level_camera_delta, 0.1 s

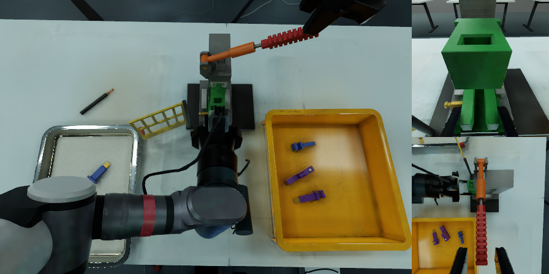R 153 256 261, -30 95 0, 1 0 100, 31. L 30 547 208, 1 37 93, 100 0 -1, 40. Camera 612, 1 96 29, 100 -1 0

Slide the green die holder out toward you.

R500500500500500500501 L500500500500500500508
